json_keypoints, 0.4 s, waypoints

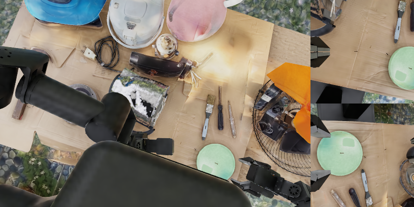R 182 -265 109, 4 52 -85, 100 -9 0, 61. L 156 46 85, 11 -28 -95, -95 -32 -2, 2. Camera 158 17 942, 17 6 -98, 34 -94 0
{"right": {"points": [176.9, -327.6, 211.5, 141.8, -261.4, 109.3, 222.6, -268.6, 109.2]}, "left": {"points": [142.6, 79.4, 199.4, 145.7, 42.0, 84.8, 166.5, 49.0, 85.2]}}

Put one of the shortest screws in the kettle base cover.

{"right": {"points": [176.8, -327.5, 211.4, 141.5, -261.3, 109.3, 222.8, -268.4, 109.1]}, "left": {"points": [125.9, 230.1, 197.0, 136.8, 191.2, 83.6, 154.1, 201.1, 83.6]}}
